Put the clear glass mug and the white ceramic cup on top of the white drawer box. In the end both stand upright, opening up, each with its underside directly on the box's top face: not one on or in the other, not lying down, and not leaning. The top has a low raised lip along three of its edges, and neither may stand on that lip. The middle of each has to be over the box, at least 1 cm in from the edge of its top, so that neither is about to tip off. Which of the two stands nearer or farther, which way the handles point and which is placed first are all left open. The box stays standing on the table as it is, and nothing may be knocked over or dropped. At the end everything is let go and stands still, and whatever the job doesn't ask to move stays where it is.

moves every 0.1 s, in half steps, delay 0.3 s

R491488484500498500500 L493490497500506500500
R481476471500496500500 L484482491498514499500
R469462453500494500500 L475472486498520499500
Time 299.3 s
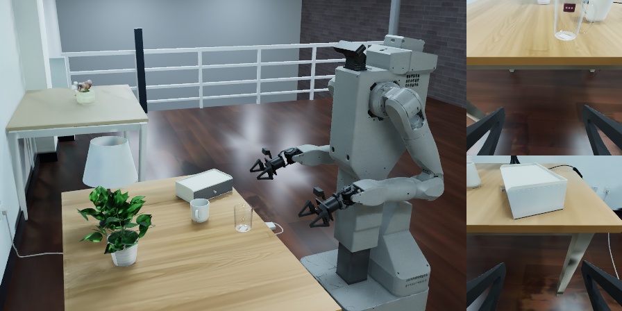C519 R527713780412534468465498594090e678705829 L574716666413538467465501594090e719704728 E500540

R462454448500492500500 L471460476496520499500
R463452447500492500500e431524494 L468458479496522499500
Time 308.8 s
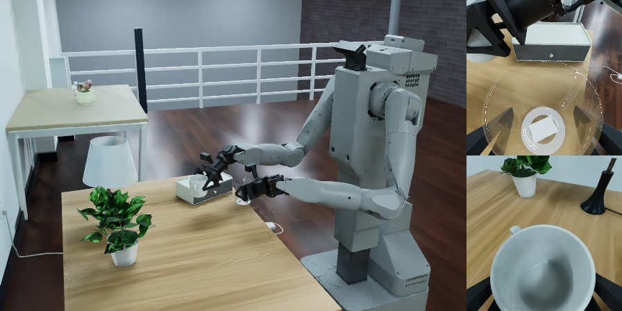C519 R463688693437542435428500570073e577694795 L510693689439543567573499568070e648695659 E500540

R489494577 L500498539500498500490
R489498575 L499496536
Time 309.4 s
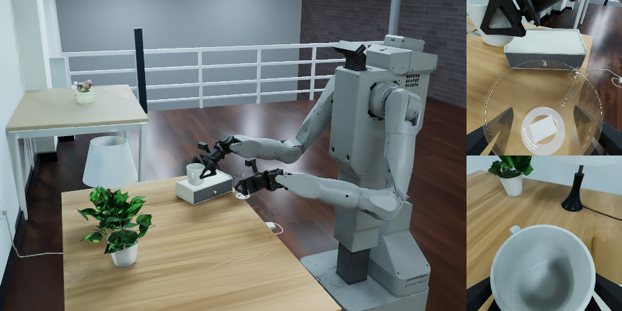C519 R458685715435543437430499571073e576696809 L510692699438543565572499569070e648698663 E500540

R486532574 L500498539500498500490
R487538566 L499498534
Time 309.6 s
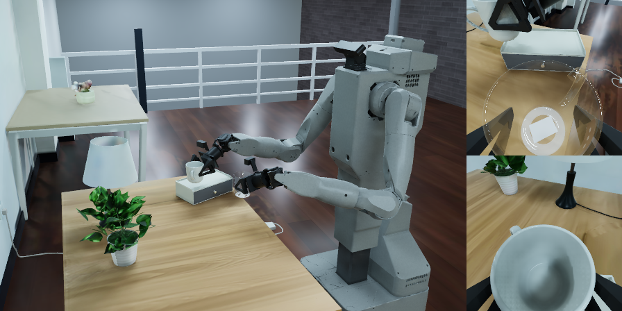C519 R457685722435543437430500571073e576695815 L510691702437543564571499570070e648699665 E500540

R494530543 L500500526
R497532525 L501500530
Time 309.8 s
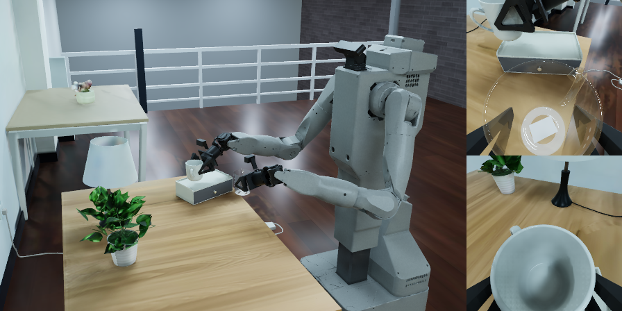C519 R455687728435542437430499572073e576695820 L509690705436543564571499571070e647699666 E500540

R496524516 L499498530500498500490
R496524511 L499496536
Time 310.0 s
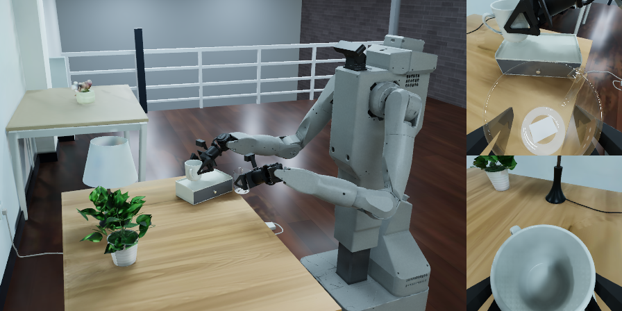C519 R455691733435543438430498572073e577696824 L509690708436543564571499571070e647700668 E500540

R499520508 L502498529
R498516506e497496514 L501502520
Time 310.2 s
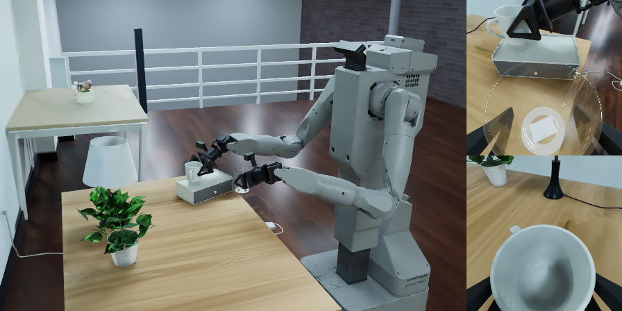C519 R455692734434542438430498572073e578696825 L509690710435543563570500572070e646700669 E500540

R499512504e494494515 L500502515
R495510507 L500500517500498500490
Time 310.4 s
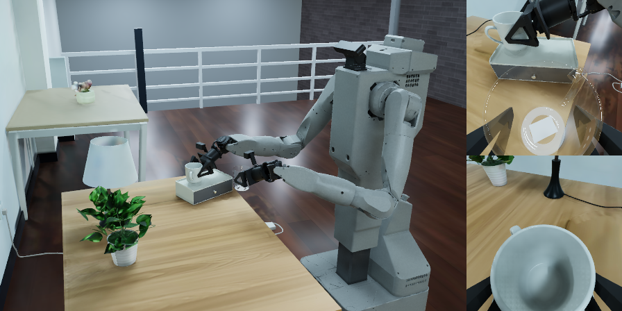C519 R455694734435543437430499572073e578696825 L509689714436543564570499571070e646701671 E500540

R493510512 L502500522
R494512510 L501500524
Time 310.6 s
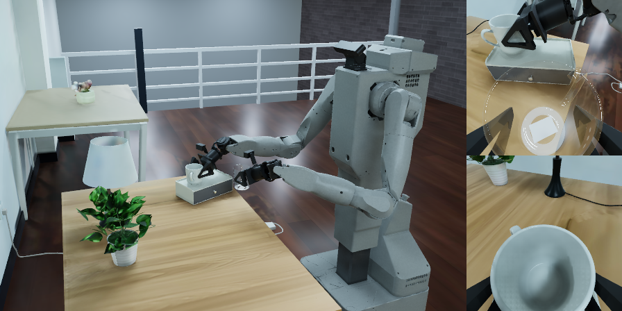C519 R456695733436542436429499571073e578696826 L509689714435543563570499572070e646701671 E500540

R494512509 L502502522
R494514509 L501500513
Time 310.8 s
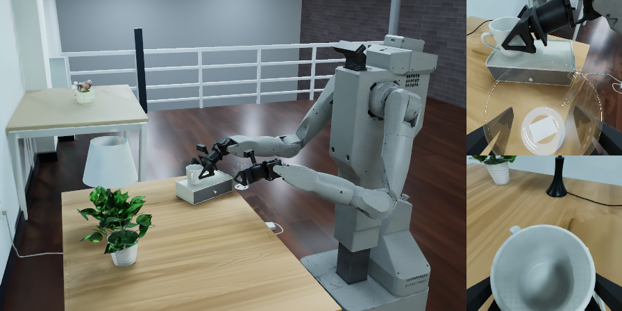C519 R456695733435542436429499571073e578696827 L509688716435543563569499572070e646701672 E500540

R496512509 L501502509
R496510509 L500504504
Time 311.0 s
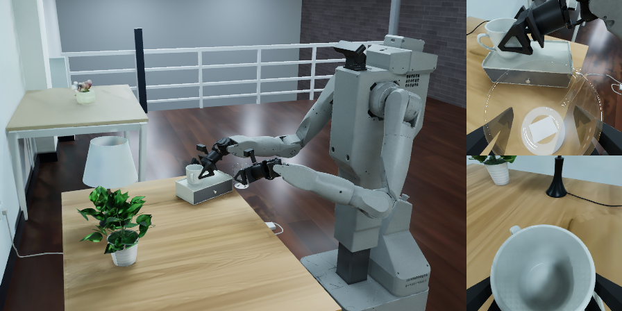C519 R456695733435542436429499571073e578696827 L509689717435543563569499572070e645702673 E500540

R496512509 L501504503
R496512509 L501504503
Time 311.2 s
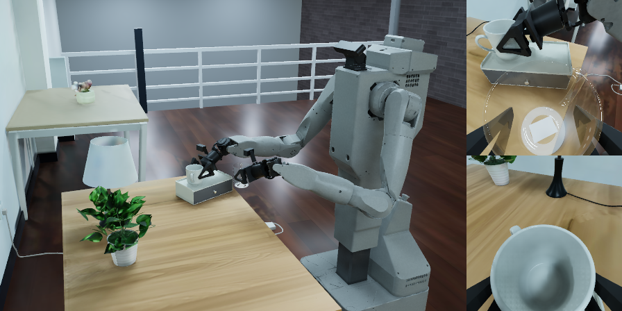C519 R456695733435542436429499571073e578696827 L509688718435543563569499572070e645702674 E500540

R497510507 L501504503
R498510506 L501504503
R498510506 L501504503
R499508504
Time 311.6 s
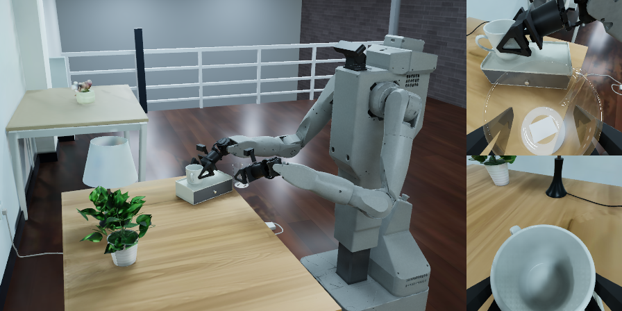C519 R455695733435541436429499571073e578696827 L509688718435543563569499572070e645702674 E500540

R499506504
R499504502
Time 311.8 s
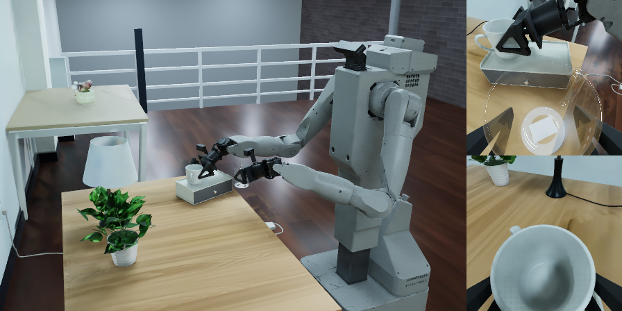C519 R455695733435541436430499571073e578696827 L509689718435543563569499572070e645702674 E500540

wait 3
R500502500502502501518
R500500500502502501518
R501500498500500500517
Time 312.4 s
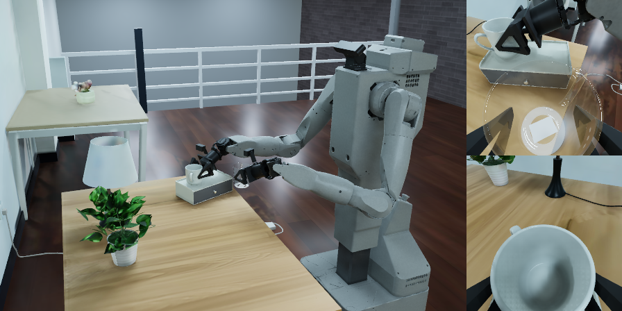C519 R455695734435542436430499571073e578695827 L509689718435543563569499572070e645702674 E500540

R505496493
R504496495
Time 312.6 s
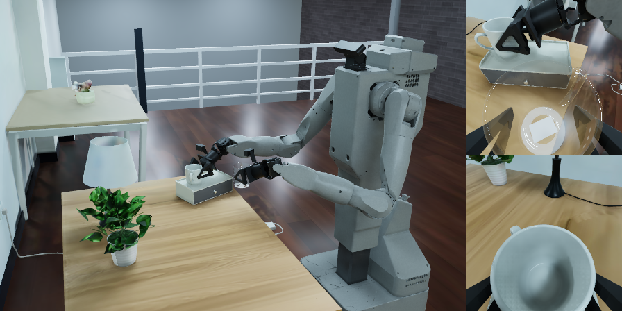C519 R454695735434543439431497573087e578695827 L509689718435543563569499572070e645702674 E500540

R503496497
R503498497
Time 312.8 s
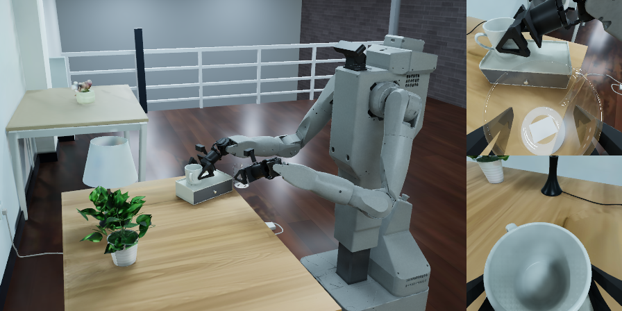C519 R454695735434543438431498572090e578695827 L509689718435543563569499572070e645702674 E500540

R507494503
R512490509
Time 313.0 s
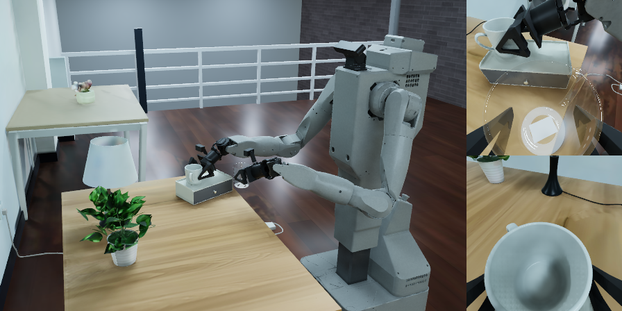C519 R454695735434543438431498572090e578696827 L509689718435543563569499572070e645702674 E500540

R519480518
R522476526
R531468536
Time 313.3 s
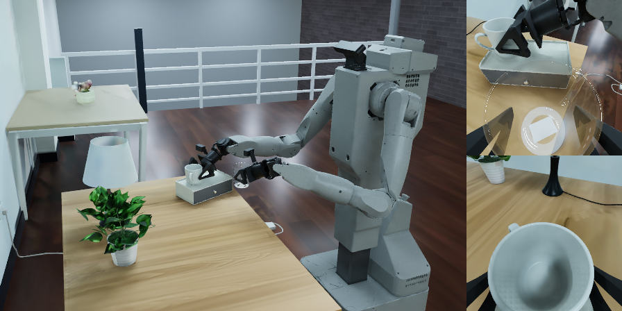C519 R455694735434542438431498572090e578696828 L509689718435543563569499572070e645702674 E500540

R540464540
R543462549 L495498513500498500490
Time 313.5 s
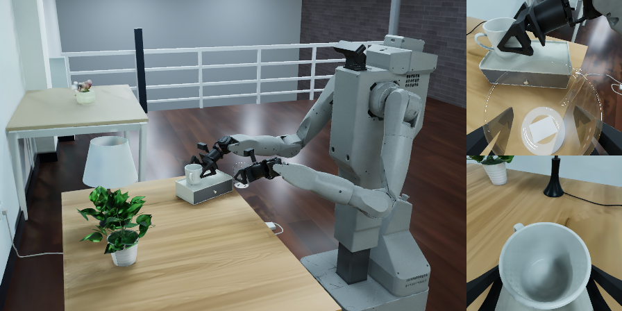C519 R457692737434542437431498572090e580696830 L509689718435543563569499572070e645702674 E500540

R541464555e519492566 L488496525500496500490
R535468553e514488568 L487494533
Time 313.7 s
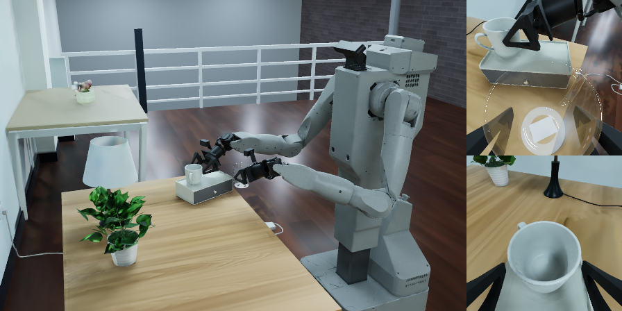C519 R461688740435542437430499572090e582697833 L509689718435543563569499572070e645702674 E500540

R522474565 L482492551500498500490
R510480573 L475488559500496500490
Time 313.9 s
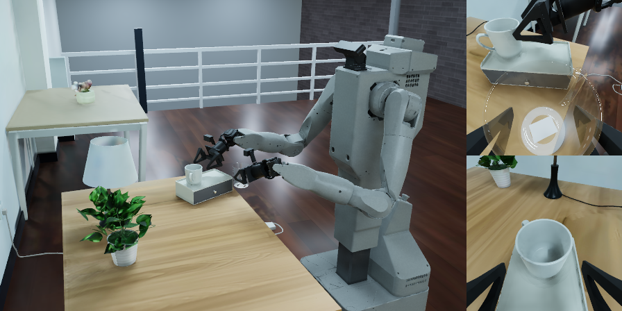C519 R465684745435542437430500572090e584697838 L508688719434543561568500574070e645702675 E500540

R509488570 L471484562502496501490
R504496571e510474573 L470480564502496501490
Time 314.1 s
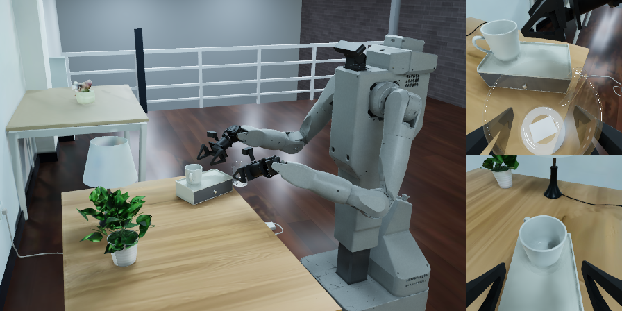C519 R468681750434542437431499572090e585696844 L507689724434543561568499574070e643703678 E500540

R502496572e508468576 L468484560e466496538
R495494578 L468486558499496502490e467496534
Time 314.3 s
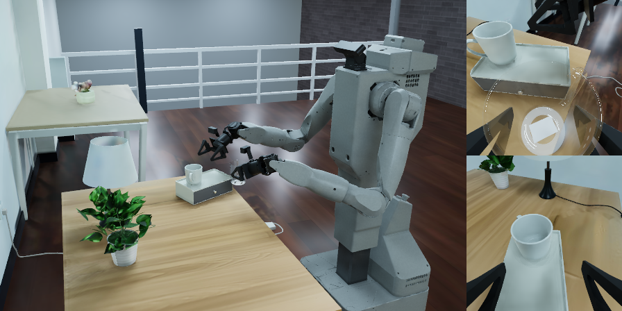C519 R468680758434542438431498573090e586694850 L504688730433543560567499575070e640703683 E500540

R494492579 L463484554502496501490
R498494575 L455486553502494501490
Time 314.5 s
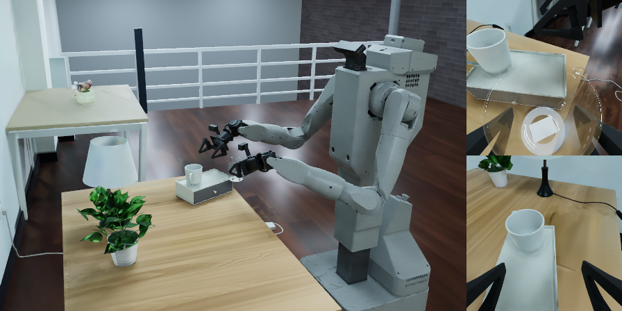C519 R469680764435542437430500572090e588692856 L501687736432543559565500576070e637703686 E500540

R501496569e513464565 L454486551
R499498573e514458568 L447488546500496500490
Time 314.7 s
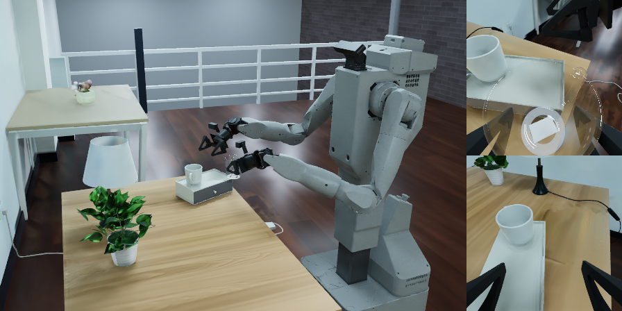C519 R467678772434542438431499573090e589689862 L498686741431543558564500577070e634703690 E500540

R497492578 L442490537500494500490
R496492576 L439490530499494502490
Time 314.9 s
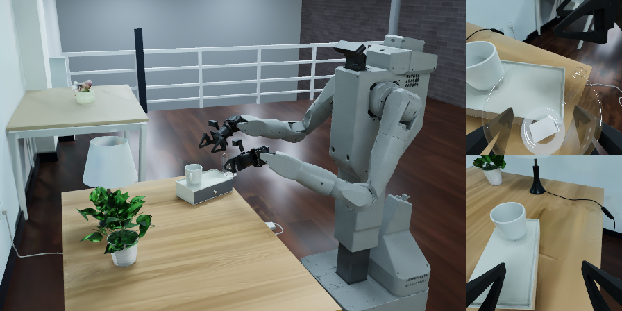C519 R467678778434542437431500572090e590686868 L493686746429543556562500578070e630702695 E500540

R497498568 L445502525501496503490
R499500558 L453510522
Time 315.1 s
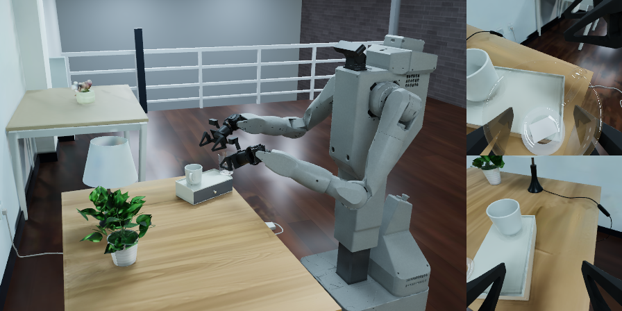C519 R467677786434542438431499572090e592683874 L488686750429543555561499579070e626701699 E500540

R498504553e512468541 L462518515500496500490e474484500
R498502542e509470536 L470516512e478486491
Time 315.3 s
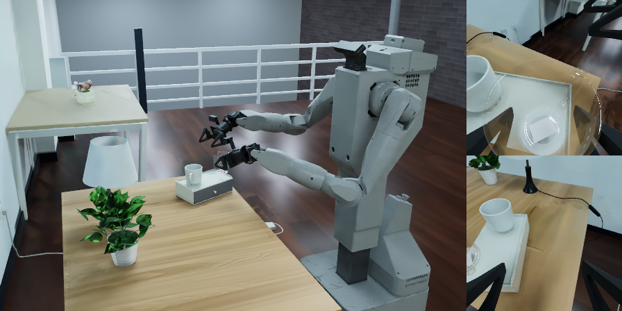C519 R467675792434541438431498572090e593681878 L483686752428543554560500580070e622699702 E500540

R499498536 L478506506
R498496521 L484508496
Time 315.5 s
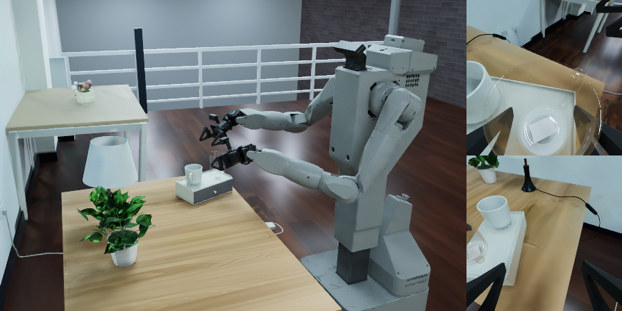C519 R467676797434542438431499572090e595678881 L479689754427543553558499581070e620698703 E500540

R500502504 L491512496
R501504498 L495512502
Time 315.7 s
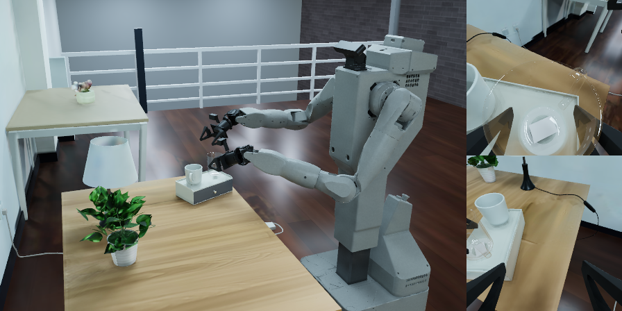C519 R466676801434542438431498573090e595676884 L477690756427543553559500581070e618697703 E500540

L497510503e497496486
Re496488509 L497506503e497496481
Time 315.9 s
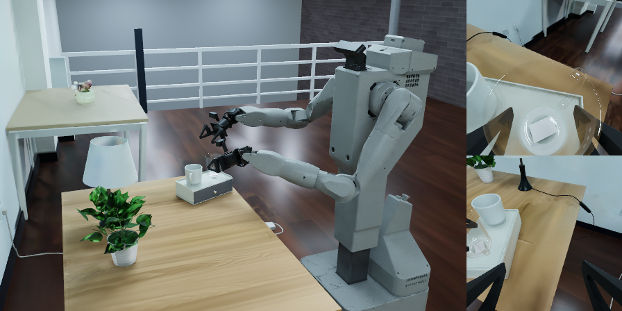C519 R466675802433542438431498573090e596675885 L476692755427543553558500581070e618696703 E500540

Re496486509 L498506499
L495508490
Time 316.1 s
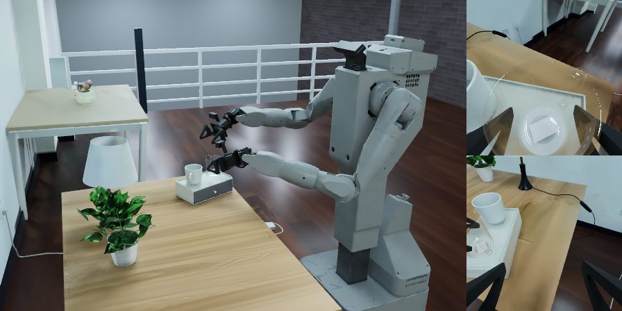C519 R466675802434542438431498573090e596675885 L476693755426543553558499582070e618696702 E500540

L497512490
L498510493
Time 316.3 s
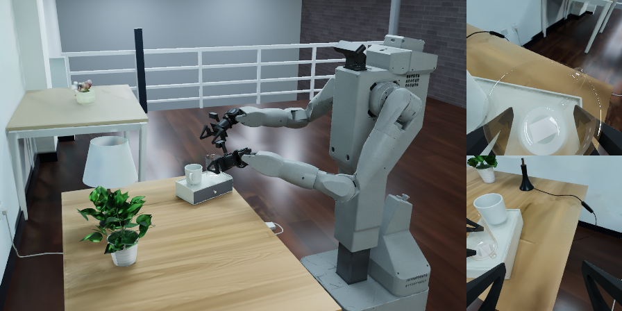C519 R467676801435542437430499572090e596675885 L476693758427542553559499581070e617696702 E500540

L500506494e501498487
L500506494e499498487
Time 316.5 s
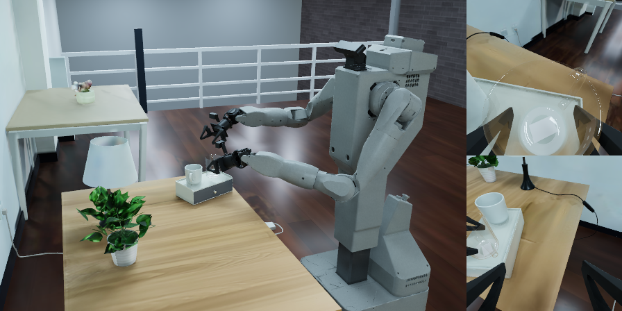C519 R467676801435542437430499572090e595674886 L476693757426542554559500581070e617696702 E500540

L499504491
L498504493
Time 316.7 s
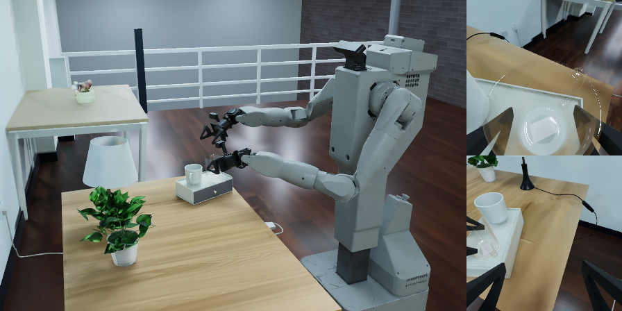C519 R467676801434542437431499572090e595674886 L476693757426541554559499581070e617696701 E500540

L500504494
L500504496
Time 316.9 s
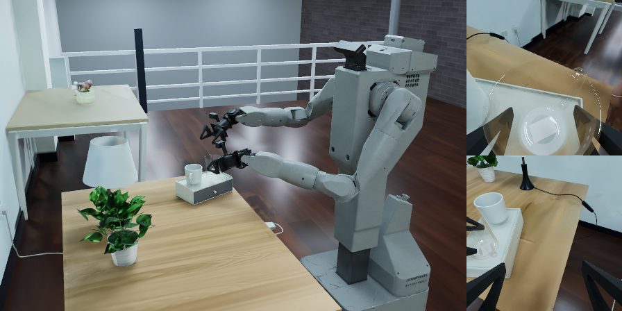C519 R467676801434542438431499572090e595674886 L476693757426541554559500581070e617696700 E500540

L500504496
L501504496
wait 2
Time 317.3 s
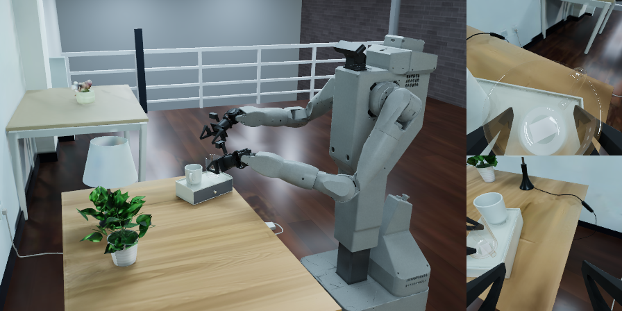C519 R467676802434542438431499572090e595674886 L475693757426541554559500581070e617696700 E500540

hold
L500502500500498500521
L500500500500498500521
L500500500500500500520
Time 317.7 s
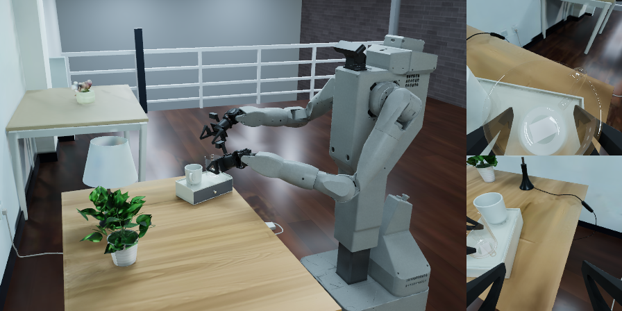C519 R467676802434542438431499572090e595674886 L476693757427541554559499581070e617696700 E500540

hold
hold
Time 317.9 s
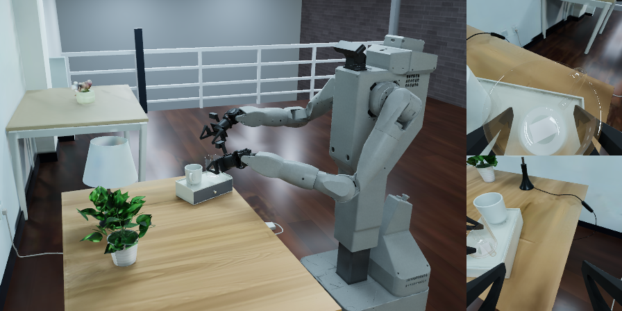C519 R467676802434542438431499572090e595674886 L475693756426541553558500581086e617696700 E500540

hold
hold
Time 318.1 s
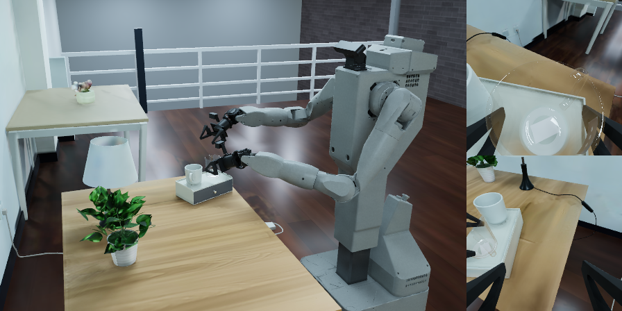C519 R467676802434542438431499572090e595674886 L475693756426541553558500581090e617696700 E500540

L505494498
L512490492
L521484485
L528478479
L537472472
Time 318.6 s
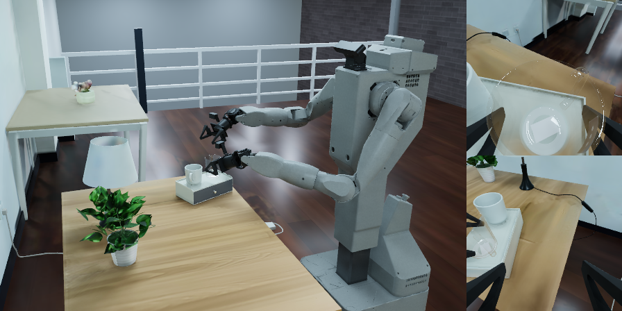C519 R467676802434542438431499572090e595674886 L476693756426542553558500581090e618696699 E500540

L546466466
L563452454e539512444
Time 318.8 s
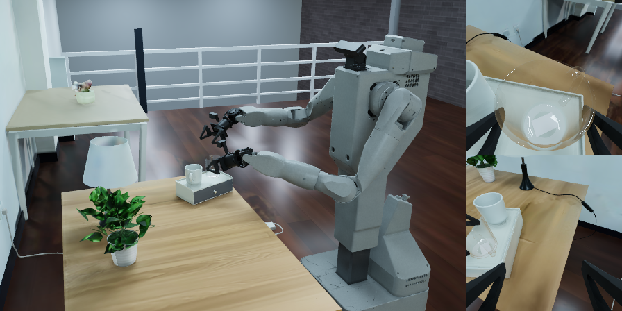C519 R467676802434542438431499572090e595674886 L478690754426542553558501581090e619697698 E500540

L575442446e547510437
L548464459
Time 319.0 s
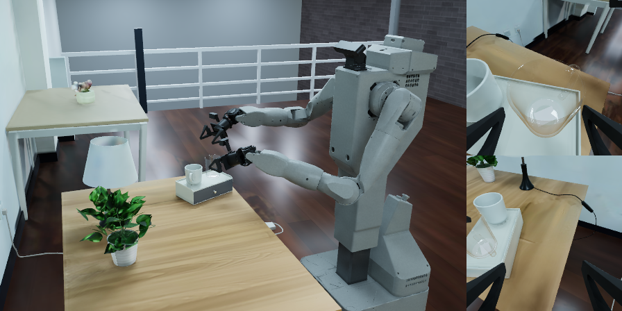C519 R467676802434542438431499572090e595674886 L482687751426542552558501582090e622698695 E500540

L517490479
L502508501
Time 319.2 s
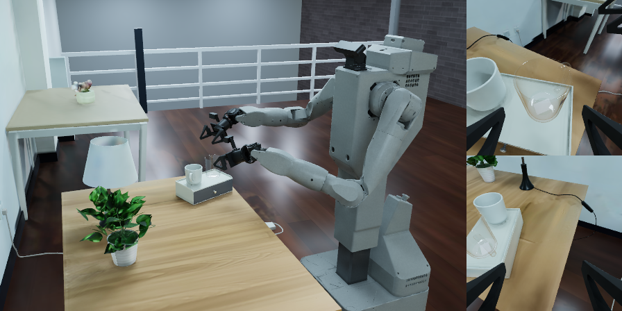C519 R467676802434542438431499572090e595674886 L490681747427541554559499581090e626698690 E500540

L503504510
L502500505
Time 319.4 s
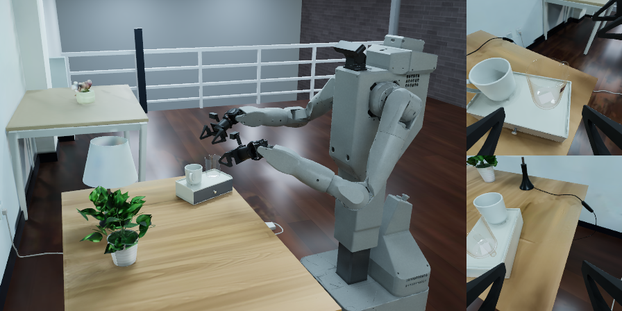C519 R467676801434542438431499572090e595674886 L491678742425541552557501582090e628699686 E500540

L500500504
L500502504
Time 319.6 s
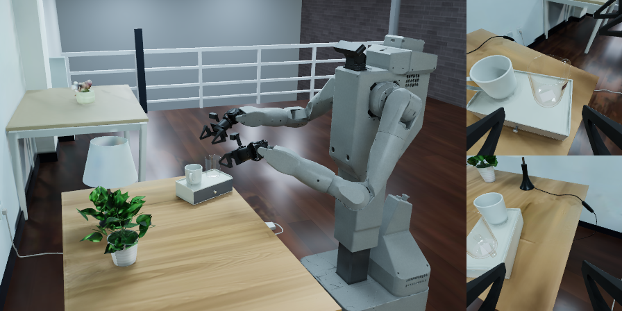C519 R467676801434542438431499572090e595674886 L492679742426541552558501582090e628699686 E500540

hold
hold
hold
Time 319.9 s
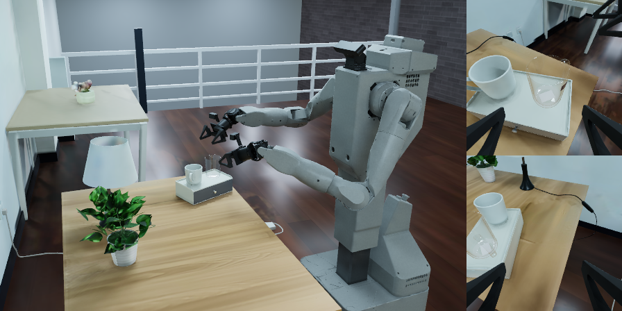C519 R467676801434542438431499572090e595674886 L492679743426541553558500582090e628699686 E500540

hold
hold
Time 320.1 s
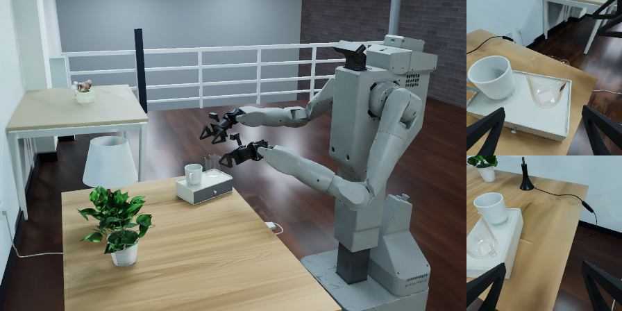C519 R467676801434542438431499572090e595674886 L492679743426541553558500581090e628699687 E500540

hold
hold
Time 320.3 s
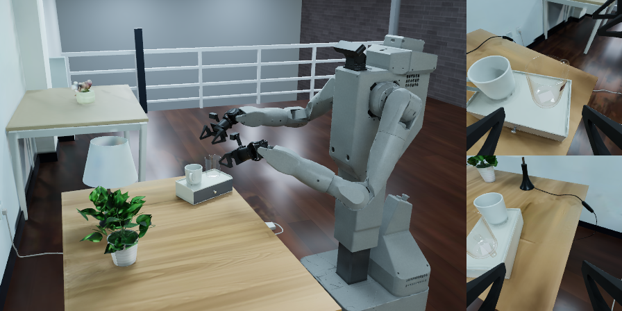C519 R467676801434542438431499572090e595674886 L492679743426541553558500581090e628699687 E500540

hold
hold
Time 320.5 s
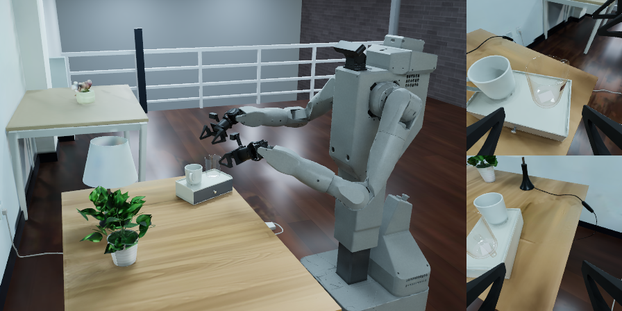C519 R467676801434542438431499572090e595674886 L492679743426541553558500582090e628699687 E500540

hold
hold
